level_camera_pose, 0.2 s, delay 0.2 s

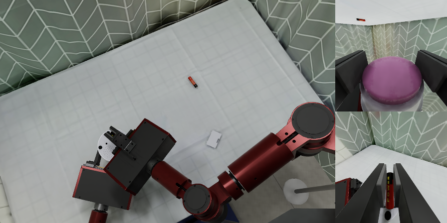R -134 674 169, -69 44 57, 61 -6 79, 9. L -140 762 152, 21 -7 97, -98 0 21, 70. Camera 858, 0 95 32, 100 0 0
R467668292431544557561494579009 L465691288521493597402500521070

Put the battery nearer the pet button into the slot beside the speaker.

R463672293431544557561494579004 L465691288521493598402500521030
